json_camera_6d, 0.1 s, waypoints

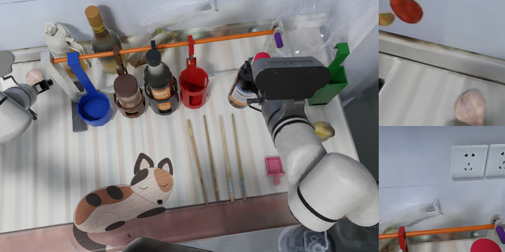R 135 -113 648, -6 -60 80, 100 -7 3, 38. L -418 -102 909, -25 -23 94, 90 -42 14, 62. Camera 892, 0 -31 -95
{"right": {"position": [0.135, -0.113, 0.648], "rotation": [-0.038, -0.798, -0.601, 0.997, -0.068, 0.026], "gripper": 0.038}, "left": {"position": [-0.418, -0.102, 0.909], "rotation": [-0.365, -0.878, -0.309, 0.897, -0.421, 0.135], "gripper": 0.062}}

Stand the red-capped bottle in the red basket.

{"right": {"position": [0.069, -0.119, 0.627], "rotation": [-0.063, -0.774, -0.630, 0.992, -0.116, 0.043], "gripper": 0.000}, "left": {"position": [-0.417, -0.102, 0.910], "rotation": [-0.365, -0.879, -0.307, 0.899, -0.419, 0.131], "gripper": 0.063}}
